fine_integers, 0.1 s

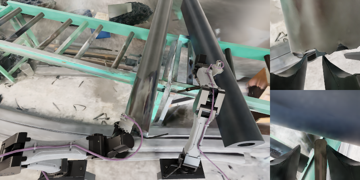R 503 -531 772, 19 -72 -67, -97 -22 -4, 48. L 153 -9 819, 73 -38 -57, -48 -88 -3, 28. Camera -86 -31 1563, 55 -3 -83, -2 -100 3
50278,-53143,77151,19400,-15732,9006,4840,15334,-939,81858,25277,-6695,13441,2798

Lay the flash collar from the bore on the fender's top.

49089,-53303,74706,19620,-15309,8340,4800,15872,-1844,82658,25146,-6426,13367,2880
